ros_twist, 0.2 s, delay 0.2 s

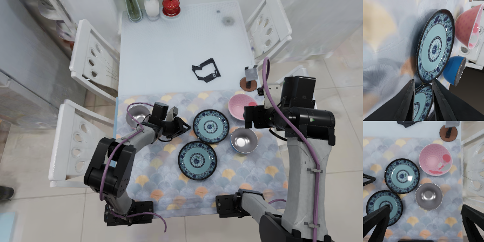R 282 -271 309, 46 1 -89, 1 -100 -1, 90. L 333 -33 63, 12 -76 -64, 12 -63 77, 22. Camera 55 -5 885, 36 -1 -93, -7 -100 -2

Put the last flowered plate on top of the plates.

right_twist: {linear: {x: 0.000, y: 0.000, z: 0.000}, angular: {x: 0.00, y: 0.00, z: 0.00}}
right_gripper: {position: 0.090}
left_twist: {linear: {x: 0.000, y: 0.000, z: -0.002}, angular: {x: 0.00, y: 0.00, z: 0.00}}
left_gripper: {position: 0.022}
